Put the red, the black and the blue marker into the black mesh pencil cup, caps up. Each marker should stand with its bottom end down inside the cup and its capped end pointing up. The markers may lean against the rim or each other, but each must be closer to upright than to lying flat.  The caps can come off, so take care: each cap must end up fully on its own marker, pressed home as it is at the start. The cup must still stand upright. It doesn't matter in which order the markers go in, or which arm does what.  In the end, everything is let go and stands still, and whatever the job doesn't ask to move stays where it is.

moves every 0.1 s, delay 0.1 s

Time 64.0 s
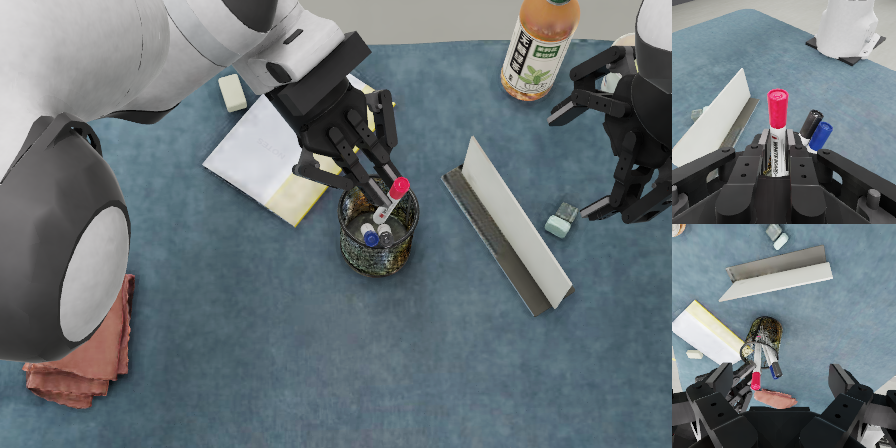C567 R557688344454589498525510404085e569585236 L518715351559560445430504429013e451602296

L499513507
L499513507
L500512507
L500511507
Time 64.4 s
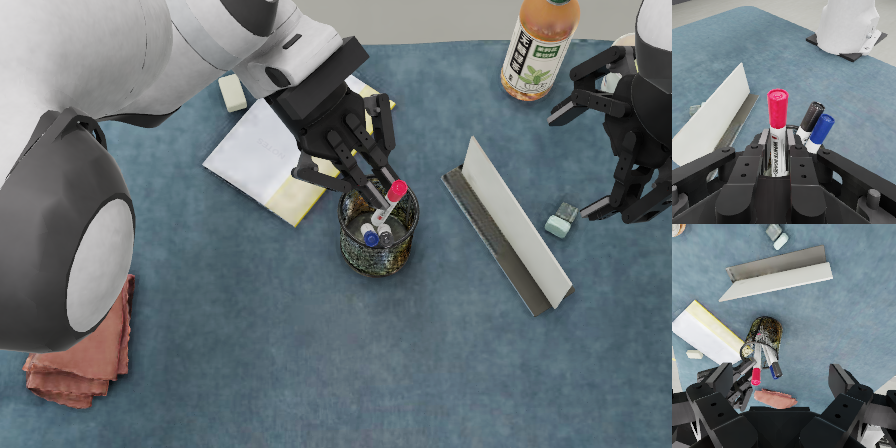C567 R557688344454589498525510404085e569585236 L517718351559560445430504429013e451604298

L500510507
L500508507
L500506506
L500505506502499500514
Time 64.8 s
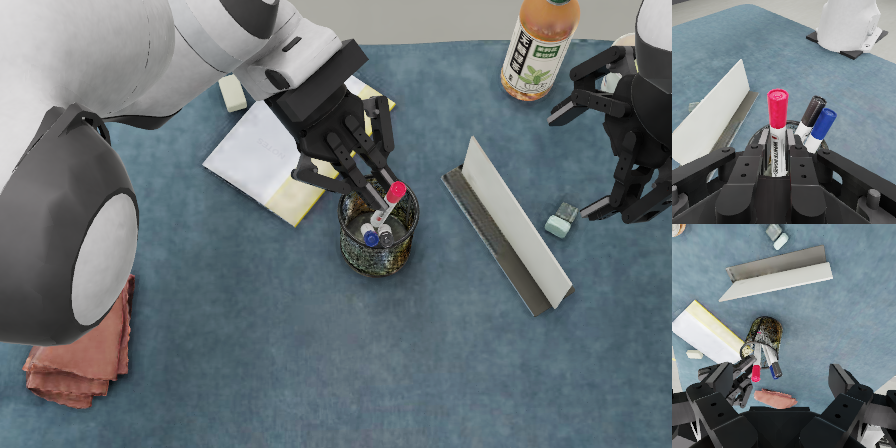C567 R557688344454589498525510404085e569585236 L517719352559560445430504429013e451604299

L500505505502499500514
L501505505502499500514
L501505505501499500506
L501505505
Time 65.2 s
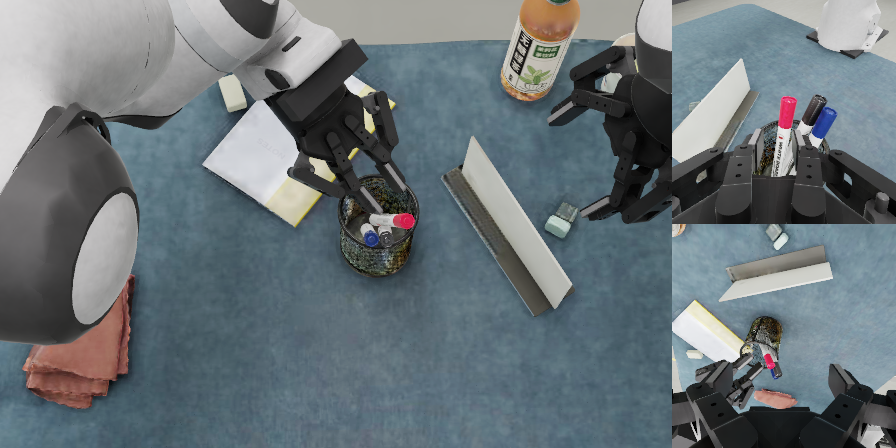C567 R557688344454589498525510404085e569585236 L517720352559560446430504429027e451604299

L501505505
L500505504
L500505504
L500504504
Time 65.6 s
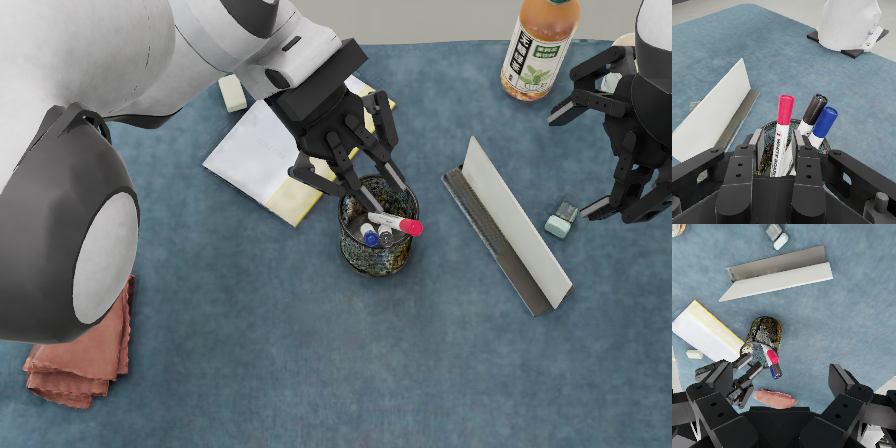C567 R557688344454589498525510404085e569585236 L517720352559560446430504429026e451605299

L501504504
L501503503
L501503503
L501503503
L501503503
L501503503
L501503503
L501503502
L500502502
